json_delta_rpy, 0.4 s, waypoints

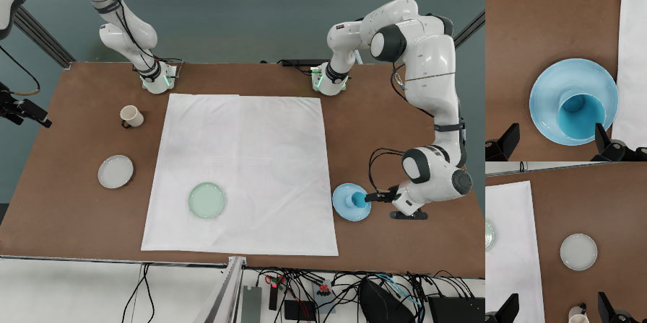R 570 -591 532, 11 -2 -99, -9 -100 1, 89. L 704 610 138, 0 -13 -99, 2 -99 13, 88. Camera 861 54 1068, -33 -3 -94, -3 100 -2

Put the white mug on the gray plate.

{"left": {"position": {"x": -4.4, "y": 0.0, "z": 1.6}, "rotation": {"roll": 0.0, "pitch": 0.1, "yaw": 0.0}, "grip": 1.00}}
